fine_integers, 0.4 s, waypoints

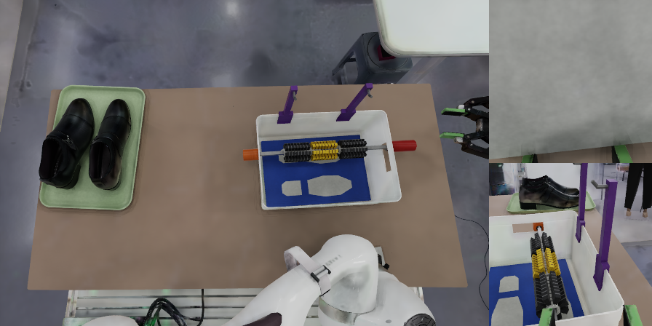R 538 -458 224, 18 97 -19, 98 -17 8, 50. L 259 -259 11, 34 3 -94, -11 99 0, 50. Camera 305 3 847, 23 -1 -97, -2 -100 0
53816,-45829,22437,-14549,-13153,-12900,5016,25938,-25874,1121,-1492,27877,228,5021

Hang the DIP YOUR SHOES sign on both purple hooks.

53820,-45846,22433,-14538,-13153,-12894,4966,25457,-25749,3054,-1499,27876,236,5048
